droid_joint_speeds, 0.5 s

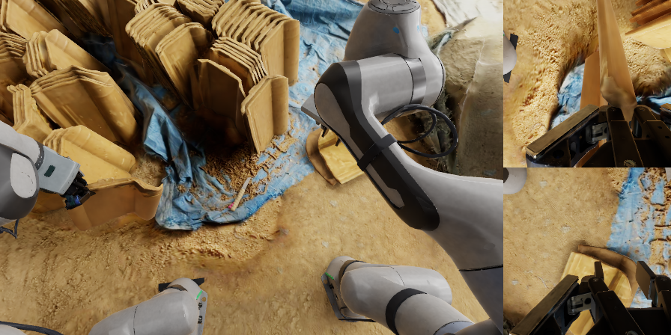R joints -6 -20 15 -118 5 89 56, 396 -219 408, -16 -1 -99, 75 65 -13, 40. L joints 12 -34 5 -133 4 96 86, 337 425 392, -5 1 -100, 94 34 -4, 10. Camera 148 30 1015, 30 -4 -95, -13 -99 0

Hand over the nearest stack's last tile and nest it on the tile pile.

[0.02, -0.18, 0.02, -0.14, 0.65, 0.25, 0.76, 0.55, -0.24, 0.03, -0.30, 0.03, -0.27, 0.03, -0.21, 1.00]
